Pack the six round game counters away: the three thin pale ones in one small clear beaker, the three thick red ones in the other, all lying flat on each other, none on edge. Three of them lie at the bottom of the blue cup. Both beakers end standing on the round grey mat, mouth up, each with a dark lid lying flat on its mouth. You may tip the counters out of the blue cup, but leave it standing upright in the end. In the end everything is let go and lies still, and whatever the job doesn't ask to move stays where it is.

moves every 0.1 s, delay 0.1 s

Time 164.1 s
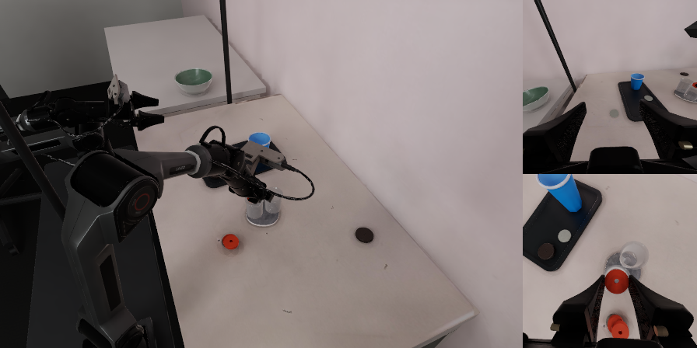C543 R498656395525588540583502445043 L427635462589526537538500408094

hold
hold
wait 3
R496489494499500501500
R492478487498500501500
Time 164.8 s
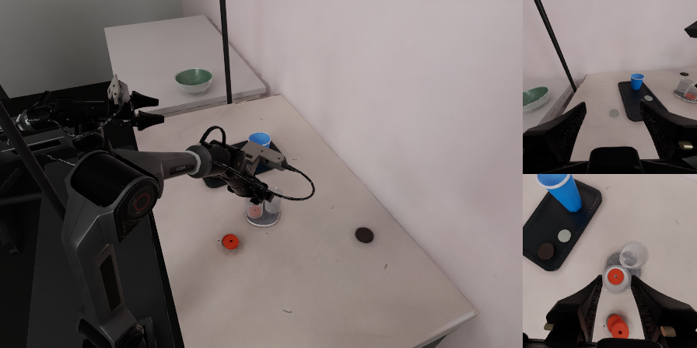C543 R498656395525588540583502445047 L427635462589526537538500408094

R486486477496500502506
R482499470496501503506
R480512467495501504500
R478520464494501505500
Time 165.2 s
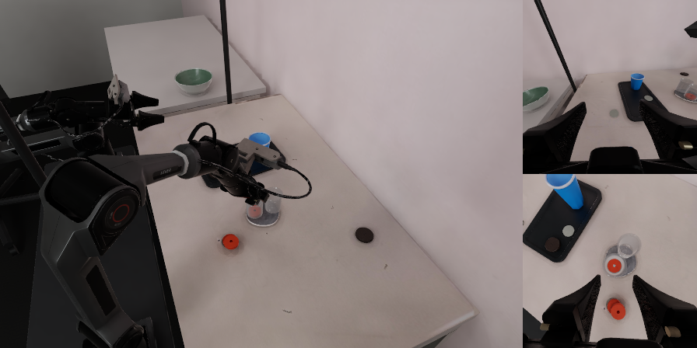C543 R494651388524589538583501444052 L427635462589526537538500408094

R479520466494501504500
R482518470495501504500
R486515477496501503500
R491517483497501502500
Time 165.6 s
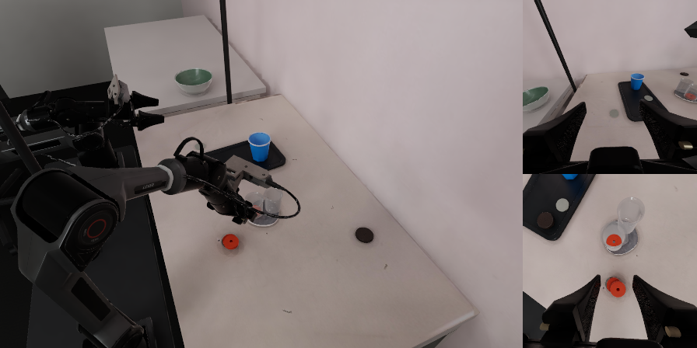C543 R487655376521592533583501444053 L427635462589526537538500408094

R493518487498501502500
R495519490
R496518491
R496516493497501501500
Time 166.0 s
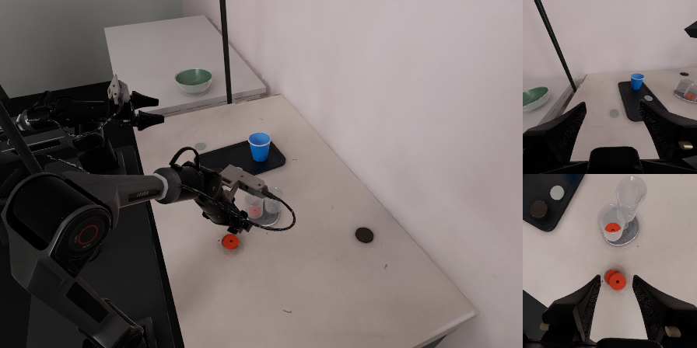C543 R485659373520592533582502444053 L427635462589526537538500408094

R496515493497501501500
R496515493497500501500
R496516492497500501500
R496515493497499502500
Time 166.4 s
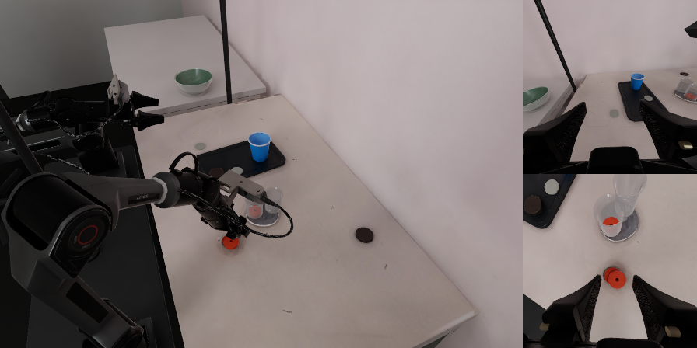C543 R485661371521593532582502442053 L427635462589526537538500408094

R496512495
R497510496
R497510497
R497510496
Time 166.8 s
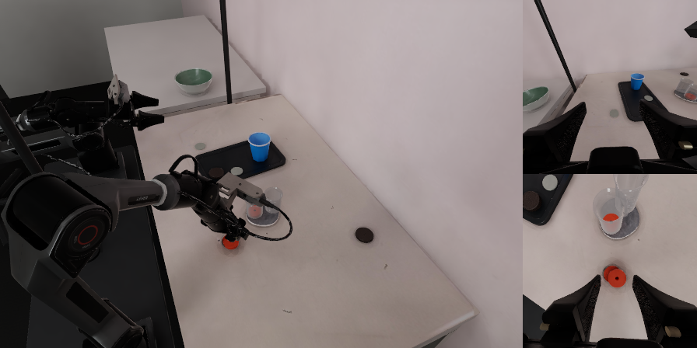C543 R484662371520593532582502443053 L427635462589526537538500408094

R497510496
R497510496
R498509497
R498509497
R498508497
R498508497
R498509497
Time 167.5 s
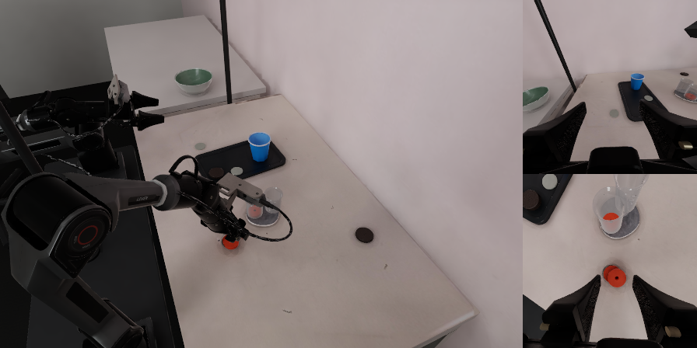C543 R484662371520593531582501443053 L427635462589526537538500408094

R498508498
R497508498
R497508498
R498508498
R498508498
R497508498
R497508498
R497508498
R498508498
R498508498
R498507498
R498507498
R498507498
R498507498
R499513498
R499518499
R500519499
R501516499
R501511499
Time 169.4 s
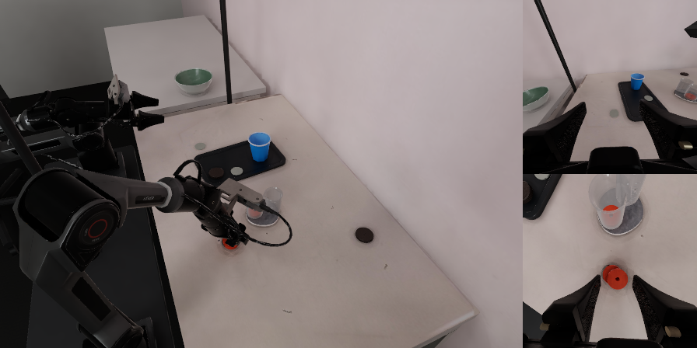C543 R484667371519593531582502443053 L427635462589526537538500408094

R501510499
R500511499
R500512498
R500512498
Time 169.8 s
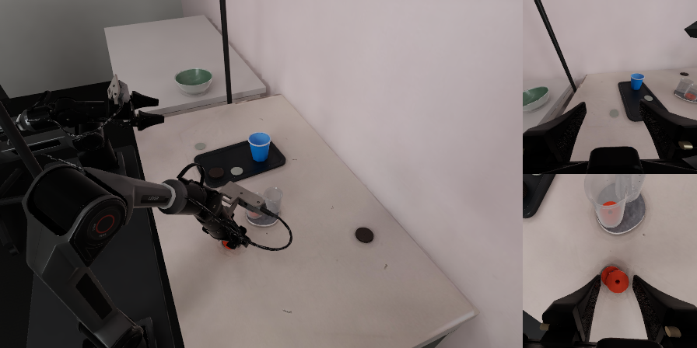C543 R484669371519593531582502443053 L427635462589526537538500408094

R500510498
R500507498
R500505498
R500504498
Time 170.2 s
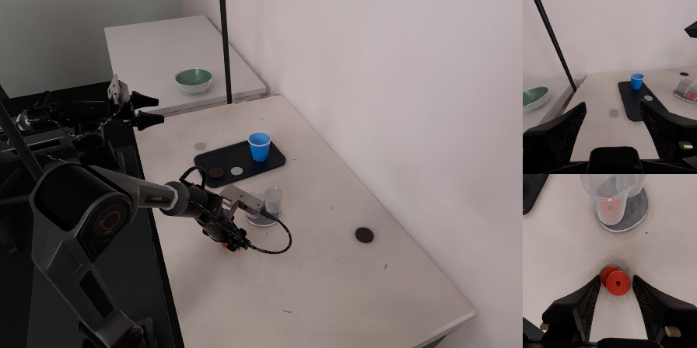C543 R484671371519593531582502443053 L427635462589526537538500408094

R500503497
R500503497
R500503497
R500503498
R500503498
R500503498
R500503498
R500503498
R500503498
R500503498
R500502499
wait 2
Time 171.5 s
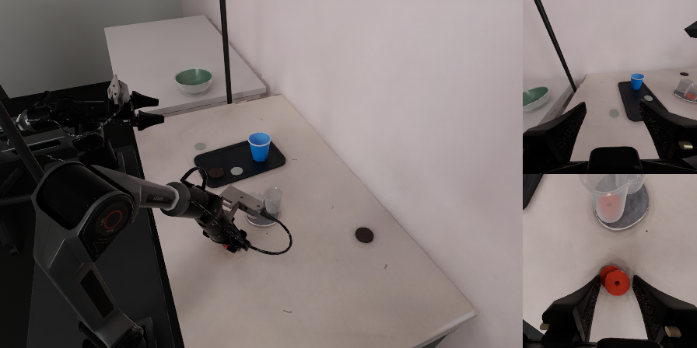C543 R484672370519594530582502443053 L427635462589526537538500408094

hold
R500500500500501500470
R500500500500500500470
R500500500500500500483
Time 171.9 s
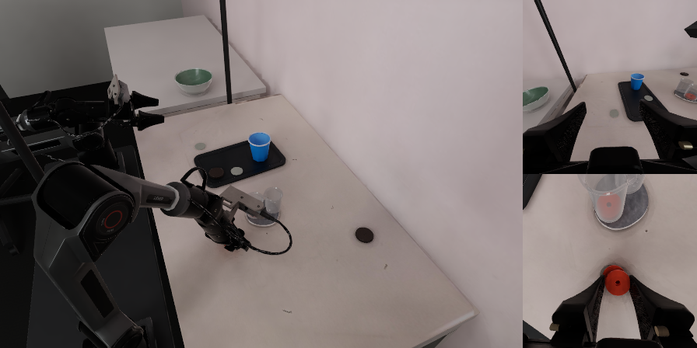C543 R484672370519594530582502443038 L427635462589526537538500408094

R500500500500500500487
R500500500500500500487
R500500500500500500487
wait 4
R502481505
R505463510
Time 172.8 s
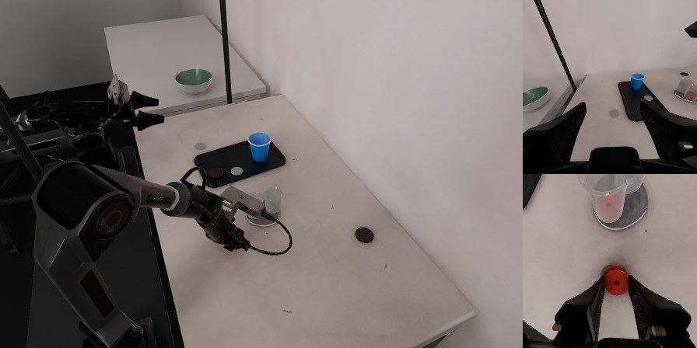C543 R484672370519594529582502442036 L427635462589526537538500408094

R511451522501499499490
R514447533
R514450539502498500490
R513455539501497501490
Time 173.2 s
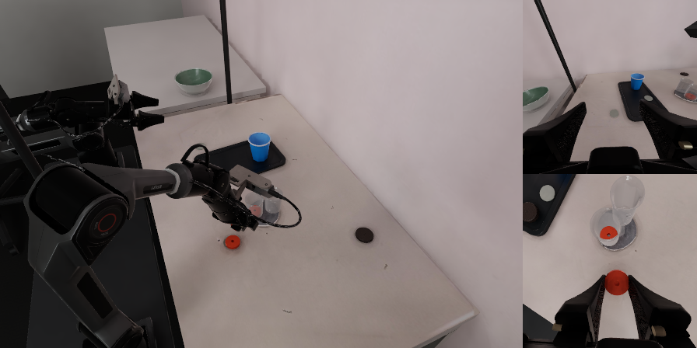C543 R490659377521593530582501442036 L427635462589526537538500408094

R507473528
R501488517
R498497510
R498499510
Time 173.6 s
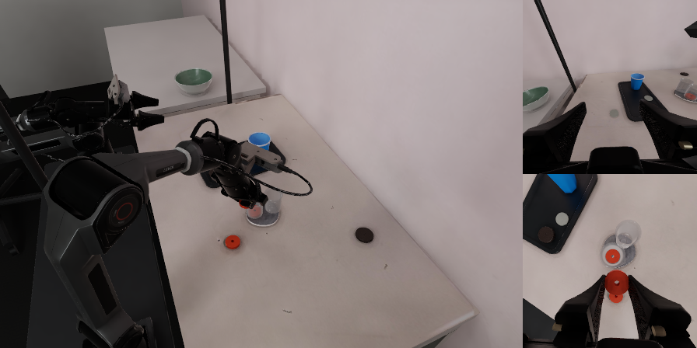C543 R494653386519594529582501443036 L427635462589526537538500408094

R498496509
R497493507
R497491506
R497490506
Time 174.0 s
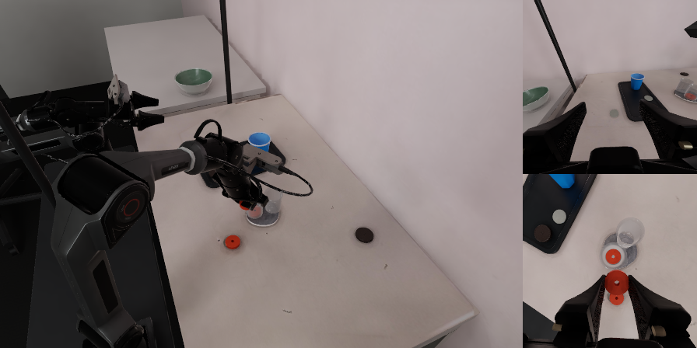C543 R494654386518594528583501444036 L427635462589526537538500408094

R497490506
R497490506
R498491505
R499493502
R499495500
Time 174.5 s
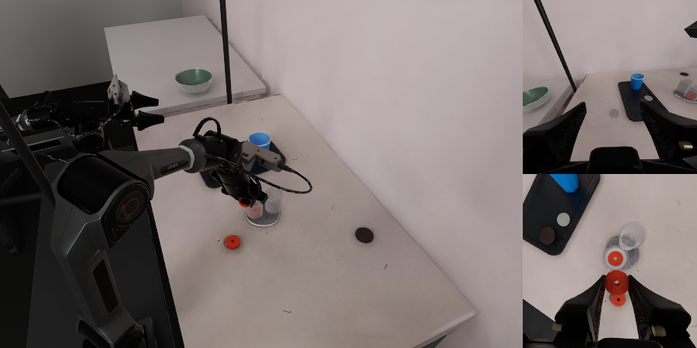C543 R493653388518594530583502444036 L427635462589526537538500408094

R499496500
R499496500
R499496499
R499496499
R500496499
R500496499
R500496499
R500496499
R500496499
R500496500
R500497500
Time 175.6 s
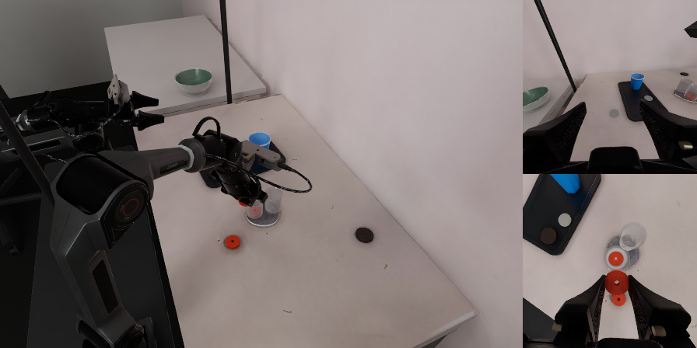C543 R493652388518594530583502444036 L427635462589526537538500408094

hold
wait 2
R504503506
R507506510
R507508510
